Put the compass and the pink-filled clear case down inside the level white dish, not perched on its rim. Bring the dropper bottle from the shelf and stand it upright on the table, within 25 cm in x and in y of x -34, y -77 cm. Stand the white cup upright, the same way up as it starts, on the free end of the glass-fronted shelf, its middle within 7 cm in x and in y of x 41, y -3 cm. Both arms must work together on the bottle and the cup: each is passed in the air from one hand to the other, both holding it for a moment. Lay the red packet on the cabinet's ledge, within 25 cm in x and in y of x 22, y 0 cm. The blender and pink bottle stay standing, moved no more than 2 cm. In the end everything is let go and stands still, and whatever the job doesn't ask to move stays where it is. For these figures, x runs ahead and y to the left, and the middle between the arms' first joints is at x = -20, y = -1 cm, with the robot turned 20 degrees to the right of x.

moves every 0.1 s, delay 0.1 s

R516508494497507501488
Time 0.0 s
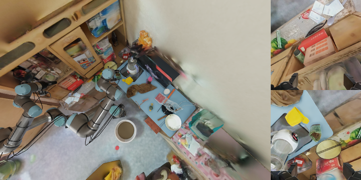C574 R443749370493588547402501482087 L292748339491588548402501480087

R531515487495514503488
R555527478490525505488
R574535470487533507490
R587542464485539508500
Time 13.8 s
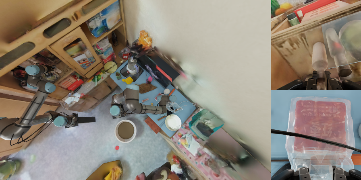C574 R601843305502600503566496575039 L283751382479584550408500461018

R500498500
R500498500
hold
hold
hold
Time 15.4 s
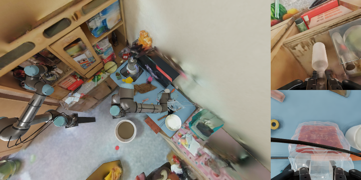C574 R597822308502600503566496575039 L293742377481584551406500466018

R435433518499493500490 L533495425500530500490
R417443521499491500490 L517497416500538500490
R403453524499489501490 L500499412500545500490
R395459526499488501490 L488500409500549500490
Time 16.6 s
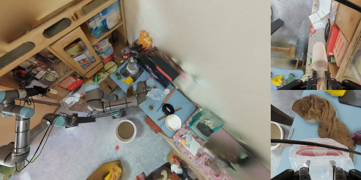C574 R531788329501600501544499590039 L292741317535585540425500566018

R394484555499487501490 L496498481501511499490
R396487559499487500490 L498499491501505499490
R397491561499487500490 L499499496
R397495562500487500490 L500500498
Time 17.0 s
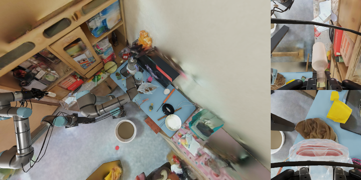C574 R506784342500600500534500594039 L291740311541584536434500575018

R394500557500486500490
R392503551500485500490
R388507542500484500490
R386510534500483500490
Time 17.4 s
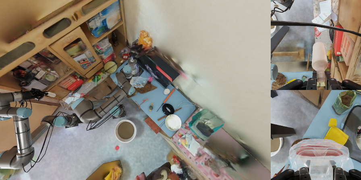C574 R481783356501600500523500597039 L291740310541584536434500576018

R385513525500482500490
R384515517500482500490
R383518509500482500490
R383519503500481500490
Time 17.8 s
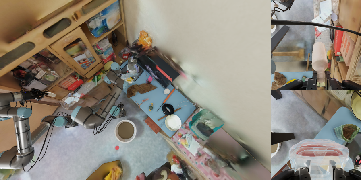C574 R453786363501600500508500600039 L291740310541584536434500575018

R384521497500481500490
R384523492499481500490
R385524487499481500490
R386525483499481500490
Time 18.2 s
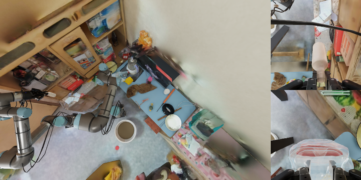C574 R425790364500600501493500600039 L291740310541584536434500575018

R387526481500481500490
R387526479500481500490
R387527478500481500490
R387527477500481500490
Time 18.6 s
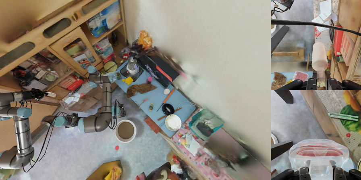C574 R398796360500600500477500597039 L291740310541584536434500575018

R387526477500481500490
R387526477500481500490
R387526477500481500490
R387527477500481500490
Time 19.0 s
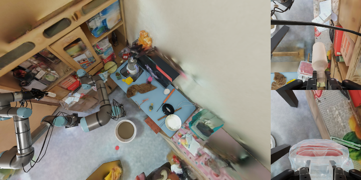C574 R371802354500600500462500592039 L291740310541584536434500575018

R387527477500481500490
R387527477500481500490
R386527476500481500490
R386527476500481500490
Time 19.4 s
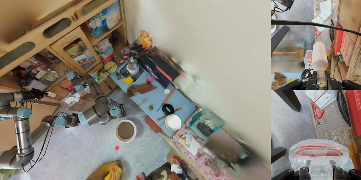C574 R344808349500600500448500585039 L291740310541584536434500575018

R396532479500482500490
R405537481500484500490
R433544487500488500490
R458548493500492500490
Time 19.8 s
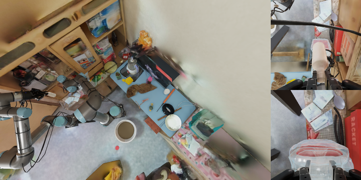C574 R322814345500600500437500578039 L291740310541584536434500575018

R487546505500496500490
R507543516
R523539524
R532535531
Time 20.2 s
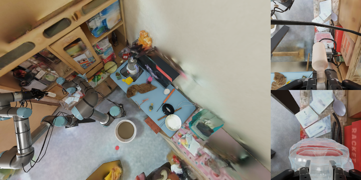C574 R313826345500600501432499573039 L291740310541584536434500575018

R535535532
R535537532
R533540529
R531543527
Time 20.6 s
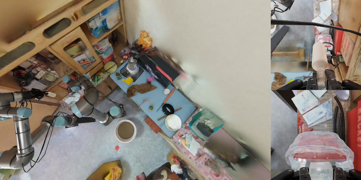C574 R321834352500600501432499573039 L291740310541584536434500575018

R529545524
R527545522
R520535516
R513524511
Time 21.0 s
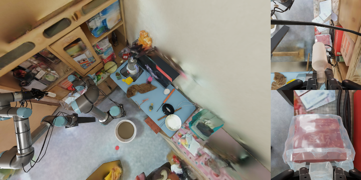C574 R328844359500600501432499573040 L291740310541584536434500575018

R508514506499500500531
R504508502499500500531
R502504500499500500531
R500501499500499500531
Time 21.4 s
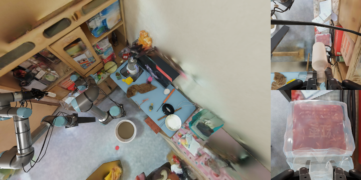C574 R330848361500600500432500573042 L291740310541584536434500575018

R499499499500499500526
R498498499500500500511
R498498499
R498498499
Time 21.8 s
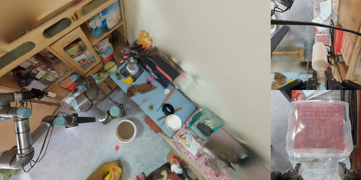C574 R331849361500600500432500573070 L291740310541584536434500575018

R498498499
R499498500
hold
hold
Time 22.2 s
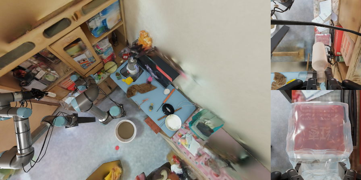C574 R330849361500600500432500573070 L291740310541584536434500575018

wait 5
R500484500
R500467500
R503444499501497500500
R506426499502494500500
R516415497504483499500
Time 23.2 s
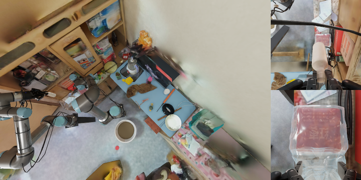C574 R330842361500600500431500573070 L291740310541584536434500575018

R526410496507474499500
R539413493511461498500
R549417492514451498500
R555424490516443498500
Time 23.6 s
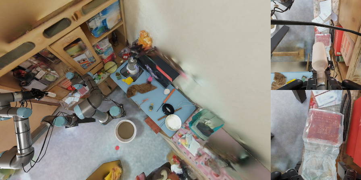C574 R335820360500600506418496558070 L291740310541584536434500575018

R558428490517439499500
R557432490518437500500 L518502510500498500490
R555434491519436502500 L536504520500496500490
R550436492519435505500 L558507532500494500490
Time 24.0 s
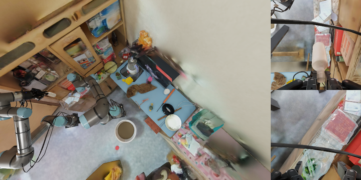C574 R349802358494598518401492511070 L292740311541584536434500575018

R547437493519435507500 L574508540500493500490
R543438494518435510500 L585509545500492500490
R540438494518436512500 L591510547500491500490
R536439494517435514500 L594511549500491499490
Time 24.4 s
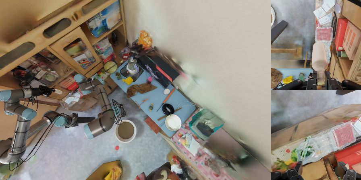C574 R361787357476594524410488457070 L307742320538584538430500571018

R533438495517435516500 L596511549500490499490
R531438496517434519500 L596511550500490499490
R529435497516432521500 L596511550500490500490
R527433498516431524500 L596511550501491500490
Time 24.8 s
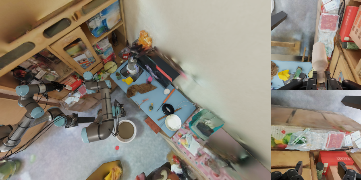C574 R368775356456588518442487420070 L330745333535584540424500565018

R526431499515428526500 L596510550501491500490
R522433499514428528500 L591510547501491500490
R518435498513428530500 L585510544500492500490
R505452495511437527500 L563507532500494500490
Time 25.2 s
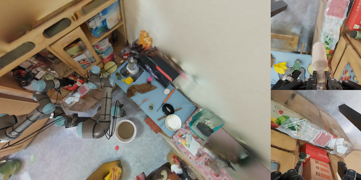C574 R373764355441581501483489402070 L352747345532584543420500559018

R492469492509446525500 L542505521500496500490
R481487489507459520500 L524502512
R472505487505472515500 L512501506
R468518487503484509500 L506500503
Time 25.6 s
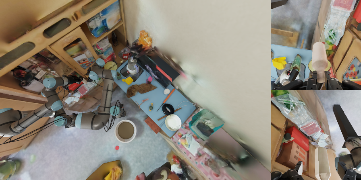C574 R372757353432571479526497404070 L364749351530584545417500556018

R466526486501492505500 L503499501
R474523489500496502500
R482517493
R489510495499499500460
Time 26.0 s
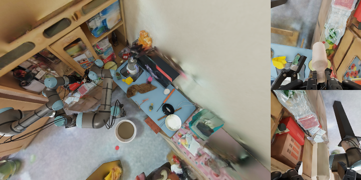C574 R365761351431567474536500407070 L365749352530584545417500556018

R494505498500500500460
R497503499500500500460
R498502499
R499501499500500500460
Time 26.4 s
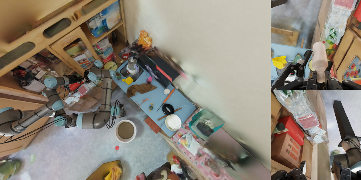C574 R363763350431567473536500407051 L366749352530584545417500556018

R499500499500500500460
R500500500500500500463
R500500500499500500464
R500500500499500500464
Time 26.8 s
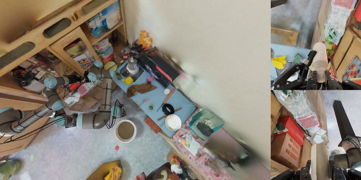C574 R363763350431567473536500407036 L365749352530584545417499556018

hold
L500500500500500499531
L500500500500500499531
L497490495500500499540
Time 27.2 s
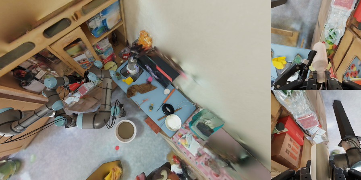C574 R363763350431567473536500407036 L365749351530584545417499556018

L494480490500500499540
R520504505500504500490 L489468483500500500540
R539508509500508500490 L486460479500500500540
R567514515500513500490 L485457478500500500539
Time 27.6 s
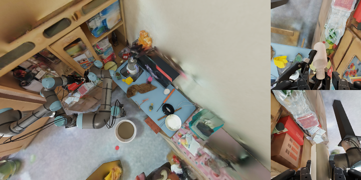C574 R364763350430567473535500406036 L364745349530584545417500556053

R588518519500517500490 L485458478500500500529
R602522522500520500490 L489468483500500500529
R610523524500522500490 L492479489500500500522
R614525523500523500490 L496488494500500500508
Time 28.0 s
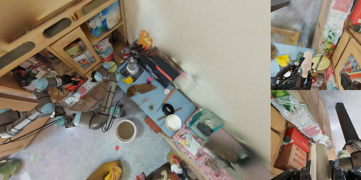C574 R383767355428567483523500403036 L360735344530584545417500556083

R616525522500524500490 L498494497
R617526519500525500490 L499498499
R618527516500525500490
R618529512500526500490
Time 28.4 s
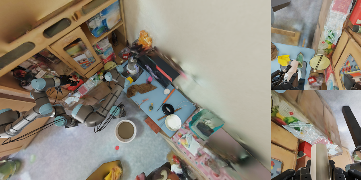C574 R410773361426567497503500400036 L360733343530584545417500556087

R618530508500526500490
R618532503500527500490
R618533499500528500490
R617534494500529500490
